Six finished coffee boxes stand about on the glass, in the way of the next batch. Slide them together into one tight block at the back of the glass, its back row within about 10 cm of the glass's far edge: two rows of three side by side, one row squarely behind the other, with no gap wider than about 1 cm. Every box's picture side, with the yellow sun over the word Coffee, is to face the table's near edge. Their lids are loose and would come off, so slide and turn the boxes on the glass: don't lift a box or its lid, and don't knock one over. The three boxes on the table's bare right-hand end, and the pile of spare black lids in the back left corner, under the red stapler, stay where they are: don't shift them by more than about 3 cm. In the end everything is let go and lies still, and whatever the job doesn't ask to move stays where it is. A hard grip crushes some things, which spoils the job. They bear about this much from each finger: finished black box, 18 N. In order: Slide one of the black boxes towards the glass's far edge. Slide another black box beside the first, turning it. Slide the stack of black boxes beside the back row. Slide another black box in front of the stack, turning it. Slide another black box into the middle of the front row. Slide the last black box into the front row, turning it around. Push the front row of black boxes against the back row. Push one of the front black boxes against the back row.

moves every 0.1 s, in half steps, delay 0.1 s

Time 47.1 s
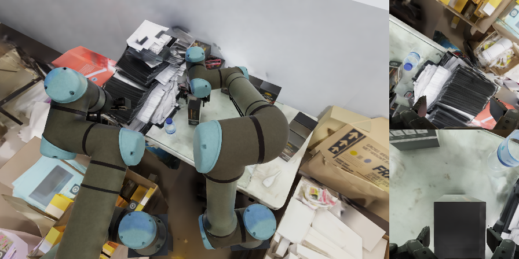C560 R501731421500600500401500515080 L429661364495589545400498492087

R500500500500500500480
R500500500500500500480
hold
hold
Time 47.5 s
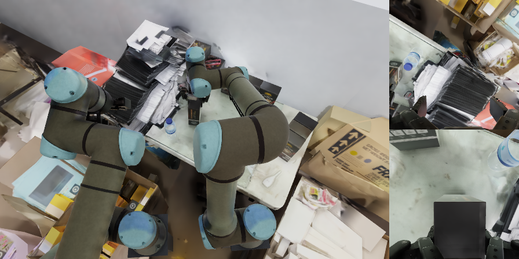C560 R501731421500600500401500515060 L429661364495589545400498492087

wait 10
R510500506500492500500
R519500513500484500500
R526500518500478500500
R525500519500478500500
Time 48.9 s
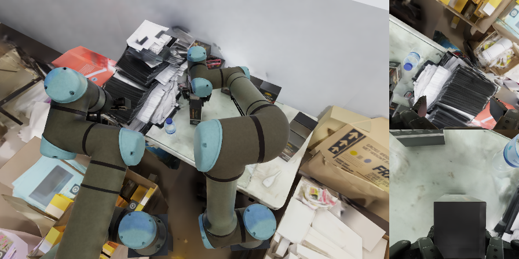C560 R503731421500600500401500510060 L429661364495589545400498492087

R526500521500478500500
R527498520500478500500
R527498520502478499500
R526498518502478499500
